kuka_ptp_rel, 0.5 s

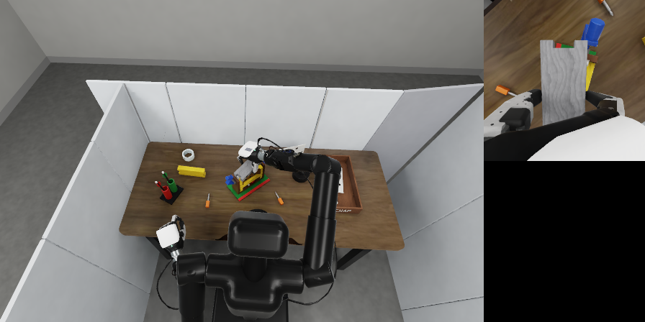R joints -112 -26 123 4 35 4 -6, 498 17 217, -9 9 -99, 64 77 1, 55, tips -5 102 187, -5 177 181, -14 122 115, -33 124 111, -52 127 109. L joints 47 0 8 -39 57 5 15, 261 321 130, 85 -16 -50, 52 44 74, 0, tips 9 134 172, 7 153 170, 17 124 115, 36 124 110, 55 128 108. Camera -186 30 1253, 57 1 -82, 1 -100 -1

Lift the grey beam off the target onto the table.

R: PTP_REL {A1 8.78, A2 -2.59, A3 4.47, A4 -18.78, A5 -19.41, A6 6.21, A7 -13.23}
R: GRIP(6.2)
